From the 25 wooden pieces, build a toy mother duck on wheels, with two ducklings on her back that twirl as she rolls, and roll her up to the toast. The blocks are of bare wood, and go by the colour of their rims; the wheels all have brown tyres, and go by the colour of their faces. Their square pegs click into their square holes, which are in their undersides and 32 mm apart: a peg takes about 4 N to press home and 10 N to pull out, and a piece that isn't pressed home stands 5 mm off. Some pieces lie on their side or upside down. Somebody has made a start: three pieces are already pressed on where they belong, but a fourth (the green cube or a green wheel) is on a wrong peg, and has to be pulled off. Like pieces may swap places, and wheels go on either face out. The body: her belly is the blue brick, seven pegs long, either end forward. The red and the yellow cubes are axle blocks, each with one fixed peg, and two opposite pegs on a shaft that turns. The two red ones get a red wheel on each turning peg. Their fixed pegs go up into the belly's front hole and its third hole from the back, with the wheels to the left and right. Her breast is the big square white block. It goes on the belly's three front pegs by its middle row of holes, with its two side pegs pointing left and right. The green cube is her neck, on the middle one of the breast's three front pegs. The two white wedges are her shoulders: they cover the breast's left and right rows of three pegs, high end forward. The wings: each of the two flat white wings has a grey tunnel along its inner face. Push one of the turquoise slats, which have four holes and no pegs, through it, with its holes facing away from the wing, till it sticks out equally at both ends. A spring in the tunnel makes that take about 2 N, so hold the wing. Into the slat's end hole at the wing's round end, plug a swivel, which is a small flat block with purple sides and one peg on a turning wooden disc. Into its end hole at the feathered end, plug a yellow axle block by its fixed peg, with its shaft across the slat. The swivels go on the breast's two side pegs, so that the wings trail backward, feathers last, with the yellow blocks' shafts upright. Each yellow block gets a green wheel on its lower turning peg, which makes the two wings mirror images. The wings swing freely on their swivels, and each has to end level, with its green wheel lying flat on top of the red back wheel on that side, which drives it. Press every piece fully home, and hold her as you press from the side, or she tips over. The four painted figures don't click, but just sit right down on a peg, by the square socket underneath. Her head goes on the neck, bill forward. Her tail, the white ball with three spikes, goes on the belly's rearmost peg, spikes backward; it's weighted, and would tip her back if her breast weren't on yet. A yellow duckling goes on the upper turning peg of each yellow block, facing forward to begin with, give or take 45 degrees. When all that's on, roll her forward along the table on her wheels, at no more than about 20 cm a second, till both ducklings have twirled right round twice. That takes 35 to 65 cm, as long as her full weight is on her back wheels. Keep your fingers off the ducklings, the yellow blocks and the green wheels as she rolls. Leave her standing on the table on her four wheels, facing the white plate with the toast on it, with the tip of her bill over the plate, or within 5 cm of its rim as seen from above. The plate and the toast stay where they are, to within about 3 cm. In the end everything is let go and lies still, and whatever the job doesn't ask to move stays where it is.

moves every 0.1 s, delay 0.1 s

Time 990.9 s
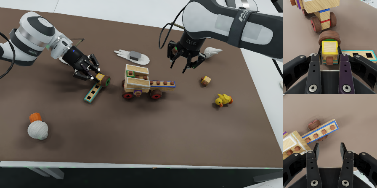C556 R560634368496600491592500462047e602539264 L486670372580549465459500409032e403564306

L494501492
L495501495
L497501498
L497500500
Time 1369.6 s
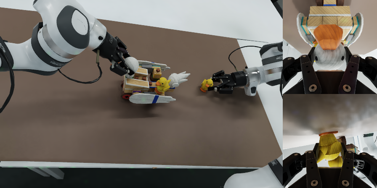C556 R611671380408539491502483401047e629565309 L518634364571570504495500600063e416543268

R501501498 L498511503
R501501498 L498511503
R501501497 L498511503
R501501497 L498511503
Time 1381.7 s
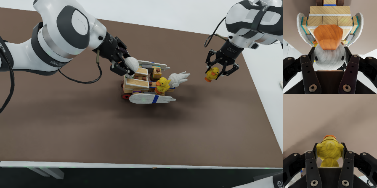C556 R606647381482596477583502444049e608544283 L518634364571570504495500600063e416543268

R470415494501507497490 L498511503
R459434495501508496490 L498511503
R448451496501509496490 L498511503
R430474496501511497490 L498511503
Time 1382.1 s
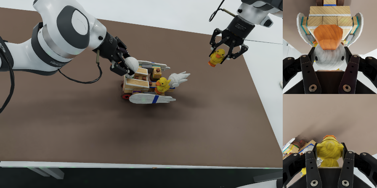C556 R595623380482596480579502439049e606541276 L518634364571570504495500600063e416543268

R418490496500512497490 L498511503
R414502495500513498490 L498511503
R414508497501513498490 L498511503
R422523500502513498490 L498511503
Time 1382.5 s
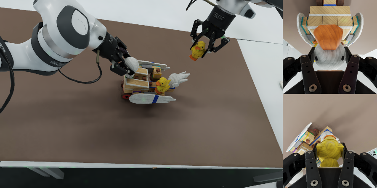C556 R569620378482596480573500432049e603541275 L518634364571570504495500600063e416543268

R429539501502512498490 L498511503
R444549502501510498490 L498511503
R456552502501508499490 L498511503
R472542502501506499490 L498511503
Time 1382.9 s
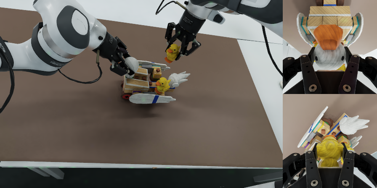C556 R549630377481597482568500427049e599542277 L518634364571570504495500600063e416543268

R484530502501505499490 L498511503
R492523501501505499490 L498511503
R495520501502504500490 L498511503
R496519500502504500490 L498511503
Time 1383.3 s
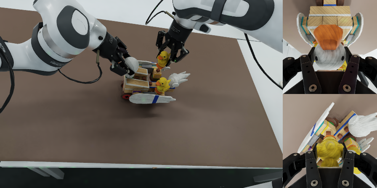C556 R546638378481597482567499426049e598543280 L518634364571570504495500600063e416543268

R496518500502503499490 L498511503
R497514500502503499490 L498511503
R496510500502503499490 L498511503
R496507500502503499490 L498511503
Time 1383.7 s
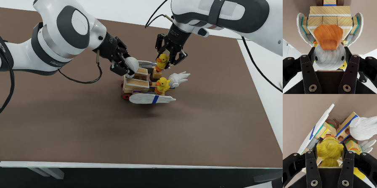C556 R546641378481597482566499425049e598544281 L518634364571570504495500600063e416543268

R496506500502503499490 L498511503
R496506500502503499490 L498511503
R496506500502503499490 L498511503
R496505499 L498511503
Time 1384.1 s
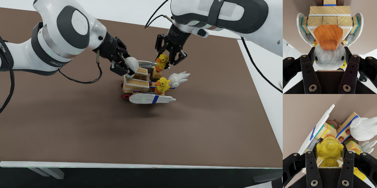C556 R546642378481597483566499424049e598544281 L518634364571570504495500600063e416543268

R498503499 L498511503
L498511503
L498511503
R502498500 L498511503
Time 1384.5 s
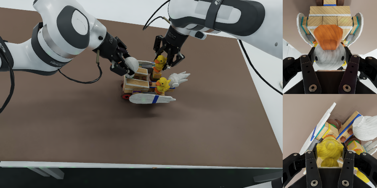C556 R545643378481597484564500423049e597544281 L518634364571570504495500600063e416543268

R502498499 L498511503
R502498499 L498511503
R502498499 L498511503
R502498499 L498511503
R502498499 L498511503
R502498499 L498511503
R502499499 L498511503
R502499499 L498511503
R502500499 L498511503
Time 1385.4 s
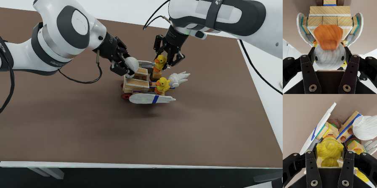C556 R545642378481597484564500423049e597543280 L518634364571570504495500600063e416543268

R502501499 L498511503
R502501499 L498511503
R502501500 L498511503
L498511503
L498511503
L498511503
L498511503
L498511503
L498511503
L498511503
R500501500 L498511503
R500502500500499500490 L498511503
R500503499 L498511503
R500504499 L498511503
R500504499 L498511503
R500503500 L498511503
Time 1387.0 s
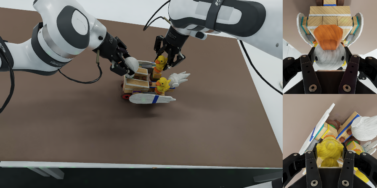C556 R546643378482597484565499424049e597543280 L518634364571570504495500600063e416543268

R500503500 L498511503
R499502501 L498511503
R499502501 L498511503
R499502501 L498511503
R499501501 L498511503
L498511503
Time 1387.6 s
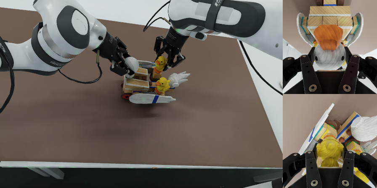C556 R546643377482597484564499424049e597543280 L518634364571570504495500600063e416543268

R499501501 L498511503
R499501501501499500490 L498511503
L498511503
L498511503
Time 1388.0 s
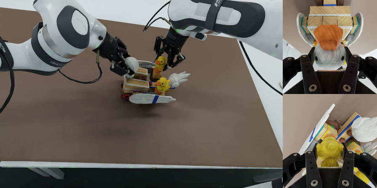C556 R546644378482597484565500424049e597543280 L518634364571570504495500600063e416543268

L498511503
L498511503
L498511503
L498511503
L498511503
L498511503
R500503500 L498511503
R500506499 L498511503
R500506499 L498511503
R499505500500506500490 L498511503
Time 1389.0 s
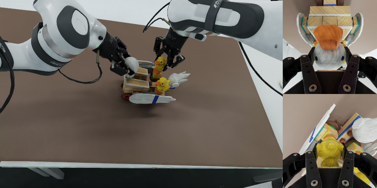C556 R545644378482597485565500424049e597543280 L518634364571570504495500600063e416543268

R500504501500513500490 L498511503
R499503501500511500490 L498511503
R499503499499507501490 L498511503
R499502496499496501490 L498511503
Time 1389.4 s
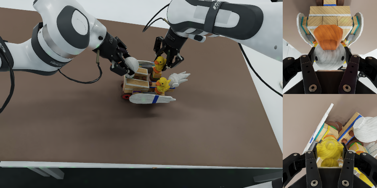C556 R545645379482597487561501420049e597543280 L518634364571570504495500600063e416543268

R499502496499488501490 L498511503
R500502495499484501490 L498511503
R501502495498484500490 L498511503
R501502497498493500490 L498511503
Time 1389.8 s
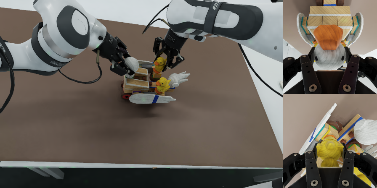C556 R545645378482597486570503429049e597543280 L518634364571570504495500600063e416543268

R502501498497502499490 L498511503
R502501500497512499490 L498511503
R503501501497520500490 L498511503
R502501501497515500490 L498511503
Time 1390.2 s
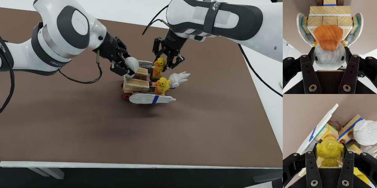C556 R545645378482597486566501425049e597543280 L518634364571570504495500600063e416543268

R501501501498508501490 L498511503
R501500499498501501490 L498511503
R501500499499497501490 L498511503
R501500499499497501490 L498511503
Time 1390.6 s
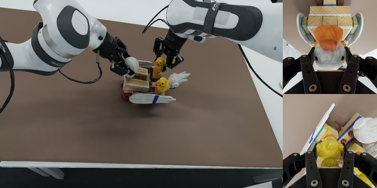C556 R545645378482597486564501423049e597543280 L518634364571570504495500600063e416543268

L498511503
L498511503
L498511503
L498511503
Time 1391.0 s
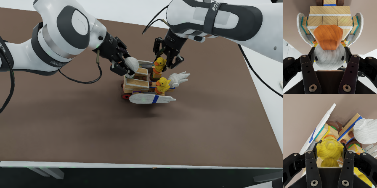C556 R545645378482597486566501425049e597543280 L518634364571570504495500600063e416543268

L498511503
L498511503
L498511503
L498511503
R500503500 L497511503
R500505500 L497511503
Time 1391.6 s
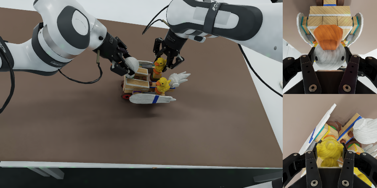C556 R545645378482597486566501425049e597543280 L518634364571570504495500600063e416543268

R499508501 L497511503
R499511501 L497511503
R499511501 L497511503
R499511501 L497511503
R499510501 L497511503
R499510501 L497511503
R499510501 L497511503
R499510501 L497511503
R499508501 L497511503
R499505501 L496511503
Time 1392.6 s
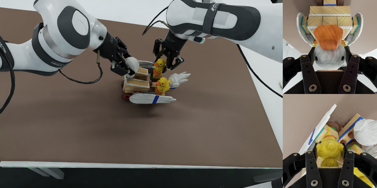C556 R546647378482597485566500425049e597544281 L518634364571570504495500600063e416543268

R499505501 L496511503
R498505501500508500490 L496511503
R498505501500515500490 L496511503
R498505501500522500490 L496511503
R498505501501525500490 L496511503
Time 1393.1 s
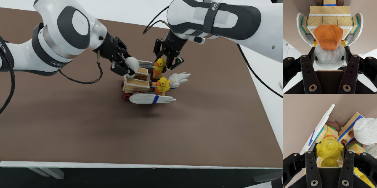C556 R546647378480597485558499419049e597544281 L518634364571570504495500600063e416543268

R498505499501526500490 L496511503
R498505498502527500490 L497511503
R498505497502527500490 L497511503
R498505497502527500490 L497511503
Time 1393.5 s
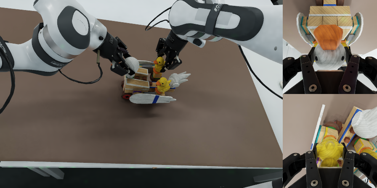C556 R545647379477597490536498407049e598543279 L518634364571570504495500600063e416543268

R499505496502527500490 L497511503
R499505496502527500490 L497511503
R499505495502520500490 L497511503
R499505495502513500490 L497511503
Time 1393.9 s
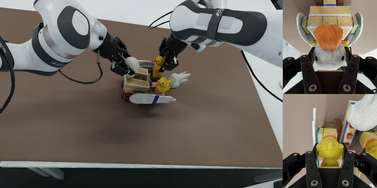C556 R545647380476597496513499401049e598542276 L518634364571570504495500600063e416543268

R499505494502507500490 L497511503
R499505494501505500490 L497511503
R499505494501504500490 L497511503
R499505494501504500490 L497511503
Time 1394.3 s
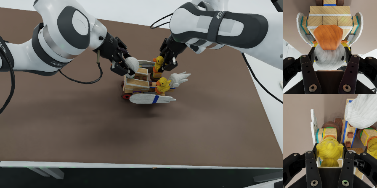C556 R545647380476597497510499401049e599542275 L518634364571570504495500600063e416543268

R499505494501503500490 L497511503
R499505494501503500490 L497511503
R499503496 L498508502
R499502497501502500490 L498505501
R500501499500501500490 L499503500500500500490
R500500500500500500490 L500500500
R500500500500500500515
R500500500500500500515
R500500500500500500515
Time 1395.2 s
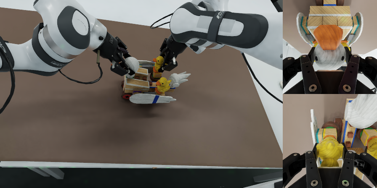C556 R545647380476597497510499400053e599542275 L518634364571570504495500600063e416543268

R499500500500500500510
R497498500
R495496500
R496496500
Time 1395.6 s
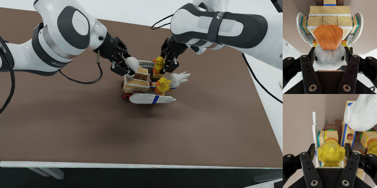C556 R546648379476597496509499400064e599542276 L518634364571570504495500600063e416543268

R496496500
R497496501
R498496501
R499497501
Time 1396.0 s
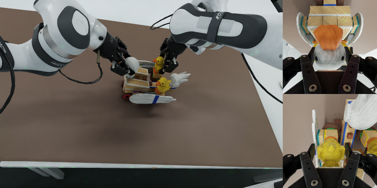C556 R545648379476597496510499401064e599542276 L518634364571570504495500600063e416543268

R500498501
hold
hold
hold
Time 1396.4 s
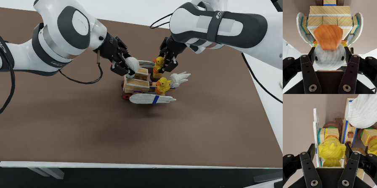C556 R545647380476597497510499401064e599542275 L518634364571570504495500600063e416543268

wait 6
R502496499
R502492499
R504480499
R506469499
R507455498
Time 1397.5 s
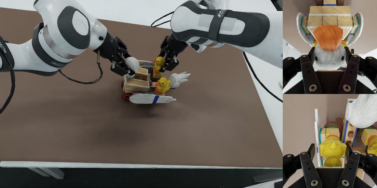C556 R546644380475597497510500400064e599541274 L518634364571570504495500600063e416543268

R508446498
R507443497
R506443498
R506455498
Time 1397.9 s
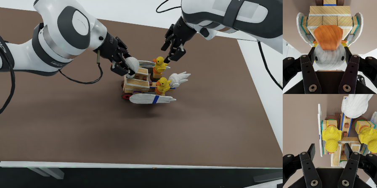C556 R546627380473596497510500400064e601540270 L518634364571570504495500600063e416543268

R507467500
R507484501
R508495501500500497500
R508501501500500497500
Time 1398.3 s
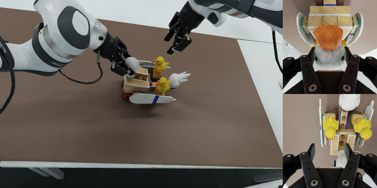C556 R546618380473596497510500400064e601539268 L518634364571570504495500600063e416543268

R508503501500500497500
R508503501500500497500
R508503501500500497500
R507502500
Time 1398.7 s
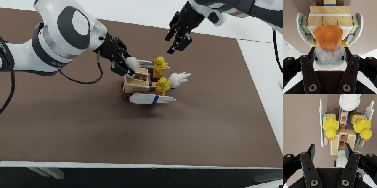C556 R547618380474596497510500401064e601539268 L518634364571570504495500600063e416543268

R504502500
hold
hold
hold
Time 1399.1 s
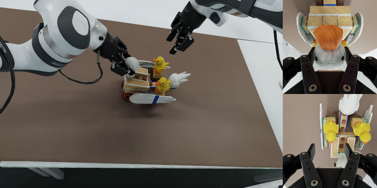C556 R548618380475597497510500400064e601539268 L518634364571570504495500600063e416543268

hold
hold
hold
hold
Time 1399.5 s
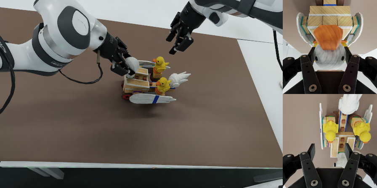C556 R548618380475597497510500400064e601539268 L518634364571570504495500600063e416543268

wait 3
L499500500
L497501500
L494501500
L491501500
L486501499
L481501499
L475501499
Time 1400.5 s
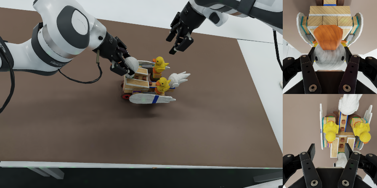C556 R548618380475597497510500400064e601539268 L517634364571570503495500600063e416543268

L470502498
L468502498
L466502498
L466502497
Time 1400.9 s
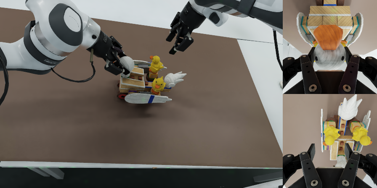C556 R548618380475597497510500400064e601539268 L512634364571570503495500600063e415542266

L466502497
L467502497
L467502497
L467502497
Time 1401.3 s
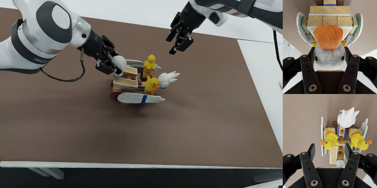C556 R548618380475597497510500400064e601539268 L505634364571570503495500600063e413542263

L468502497
L468502497
L469502497
L475502497
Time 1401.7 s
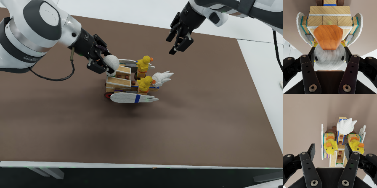C556 R548619380475597497510500400064e601539268 L498634364571570503495500600063e412541260

L477502497
L480502497
L480502497
L483502497
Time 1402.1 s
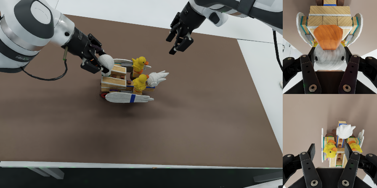C556 R548619380475597497510500400064e601539268 L494634363571570503495500600063e412541259

L483502497
L482502497
L484502497
L484502497
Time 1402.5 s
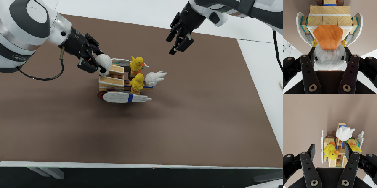C556 R548619380475597497510500400064e601539268 L492634363571570503495500600063e411541258

L485502497
L487502497
L488502497
L490502497
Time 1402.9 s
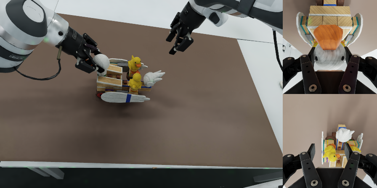C556 R548619380475597497510500400064e601539268 L491634363571570504495500600063e411541257

L491502497
L491502497
L491502497
L491502497
L491502497
L491502497
L491502497
L491502497
L491502497
L491502497
L489502497
L487502497
L483502497
L479502498
L472502498
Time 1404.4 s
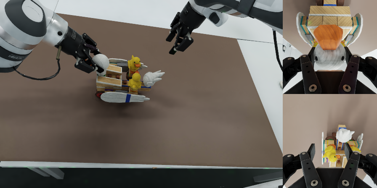C556 R548619380475597497510500400064e601539268 L490634363572570503495500600063e411541257

L468502498
L464503498
L461503498
L460503498
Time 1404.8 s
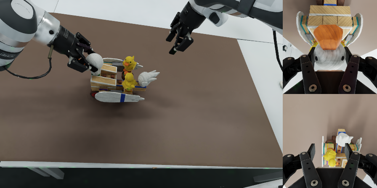C556 R548619380475597497510500400064e601539268 L483634363572569503495501600063e410540256

L459503498
L459503497
L459503497
L458503497501500503490
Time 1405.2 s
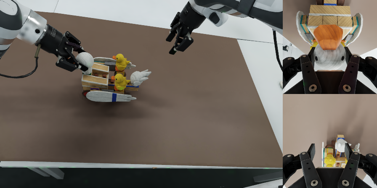C556 R548619380475597497510500400064e601539268 L475634363573568503494501600063e408540254

L458503497501500503490
L458503497501500504490
L458503497501500504490
L458503496501500504490
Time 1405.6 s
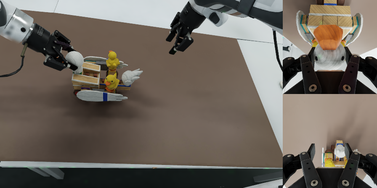C556 R548619380475597497510500400064e601539268 L466634363574568503494501600063e407540252

L458503496501500504490
L458503496501500504490
L458503496501500504490
L458503496501500504490
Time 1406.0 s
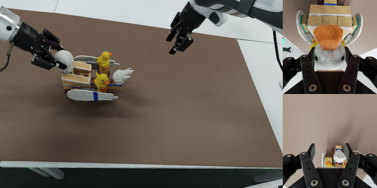C556 R548619380475597497510500400064e601539268 L457634363574568503494502600063e406540251

L459503495502500504490
L459503495502500504490
L459503495501500504490
L458503495501500504490
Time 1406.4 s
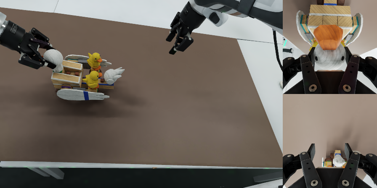C556 R548619380475597497510500400064e601539268 L448634362574568504494501600063e405540250

L459503495501500504490
L459503495501501504490
L459503495501501504490
L460503495501501504490
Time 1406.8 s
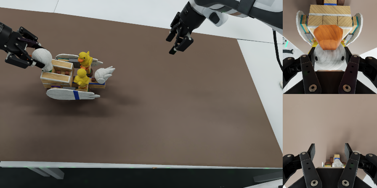C556 R548619380475597497510500400064e601539268 L439634362574568505493501600063e404540250

L460503495501501504490
L460503495500501504490
L460503495500501504490
L460503495500502504490
